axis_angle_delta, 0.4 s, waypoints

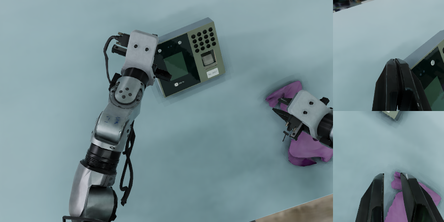R 252 -254 71, 62 43 -66, 64 -76 11, 17. L 449 -34 118, 75 -51 -41, -57 -82 -1, 0. Camera 168 18 847, 18 -5 -98, -27 -96 0

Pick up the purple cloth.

right position: -3.8 -4.0 0.0; rotation: 0.75 0.01 0.66 5.6; gripper: 2.4
left position: -0.5 0.2 -1.3; rotation: 0.36 0.93 0.00 2.6
